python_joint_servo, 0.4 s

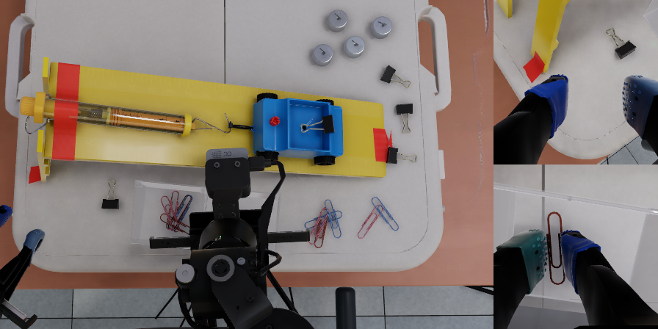R joints 7 -3 -35 67 8 -31 -41, 235 -2 15, 32 2 -95, 6 -100 0, 8. L joints 19 -46 10 89 -27 -24 -1, 222 217 93, 61 -41 -68, -56 -83 0, 37. Camera 204 -35 638, 16 3 -99, 1 -100 -2
right.servo_j([0.114, -0.058, -0.604, 1.178, 0.147, -0.533, -0.711])
right.gripper.move(0.008)
left.servo_j([0.337, -0.796, 0.179, 1.559, -0.475, -0.415, -0.011])
left.gripper.move(0.037)

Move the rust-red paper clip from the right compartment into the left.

right.servo_j([0.128, -0.060, -0.601, 1.152, 0.150, -0.532, -0.725])
right.gripper.move(0.006)
